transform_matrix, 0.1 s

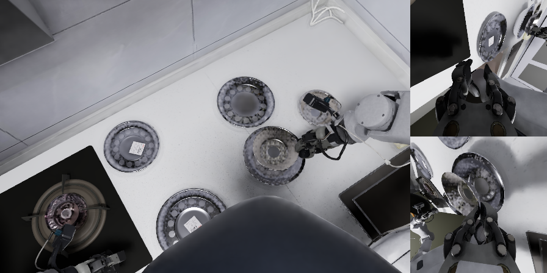R 298 -379 95, 29 48 -83, -44 -71 -56, 2. L 297 174 112, 0 -71 -71, 0 -71 71, 23. Camera 172 3 938, 32 -20 -93, -52 -85 0
right matrix: 0.853 -0.437 0.285 0.298 -0.522 -0.705 0.480 -0.379 -0.009 -0.559 -0.829 0.095; gripper: 0.002
left matrix: 1.000 -0.002 -0.001 0.297 -0.002 -0.705 -0.709 0.174 0.001 0.709 -0.705 0.112; gripper: 0.023

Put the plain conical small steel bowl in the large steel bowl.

right matrix: 0.861 -0.425 0.279 0.294 -0.508 -0.713 0.483 -0.384 -0.006 -0.558 -0.830 0.095; gripper: 0.000
left matrix: 1.000 -0.002 0.000 0.297 -0.002 -0.705 -0.709 0.174 0.001 0.709 -0.705 0.112; gripper: 0.024
